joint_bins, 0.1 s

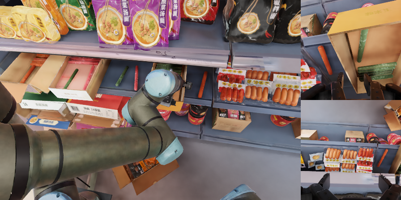R joints 45 -127 110 -95 -70 -41, 379 -360 426, 49 1 -87, -3 100 0, 88. L joints 40 -78 126 -173 -67 -30, 551 18 150, 64 -14 -76, 21 98 0, 40. Camera 80 2 745, 51 17 -84, 18 -98 -9

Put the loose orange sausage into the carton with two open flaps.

128 128 128 128 128 128 255 122 137 120 129 135 121 116
